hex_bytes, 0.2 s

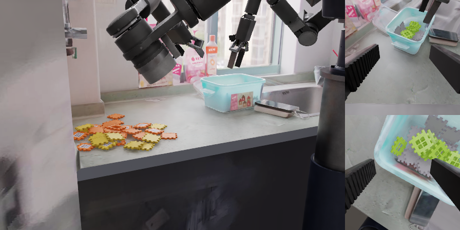R 242 231 1427, -24 97 5, 49 8 87, 74. L 71 163 1291, 43 59 68, 84 0 -54, 72. Camera 409, 0 29 96, 100 0 0

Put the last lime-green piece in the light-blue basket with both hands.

done
